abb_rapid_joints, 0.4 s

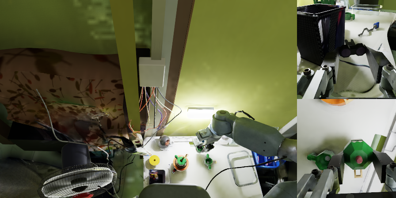R joints -143 -41 83 99 22 -16 -55, 421 -211 80, -5 13 -99, 93 38 0, 39. L joints 112 -56 -19 -107 -8 -32 30, 176 40 53, 52 -84 -16, -85 -52 0, 38. Camera 15 54 1300, 49 1 -87, 2 -100 0
T_ROB_R: MoveAbsJ [-143.1,-40.7,83.5,98.6,22.4,-16.2,-54.9], vmax, fine, tool0;
T_ROB_R: g_MoveTo 38.9;
T_ROB_L: MoveAbsJ [112.3,-55.9,-18.7,-106.6,-8.1,-32.1,30.3], vmax, fine, tool0;
T_ROB_L: g_MoveTo 38.0;

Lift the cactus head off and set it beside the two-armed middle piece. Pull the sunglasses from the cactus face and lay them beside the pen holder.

T_ROB_R: MoveAbsJ [-147.3,-41.1,83.3,94.8,23.4,-16.9,-51.2], vmax, fine, tool0;
T_ROB_R: g_MoveTo 0.1;
T_ROB_L: MoveAbsJ [108.6,-58.4,-17.5,-100.4,-7.5,-34.5,32.7], vmax, fine, tool0;
T_ROB_L: g_MoveTo 0.0;
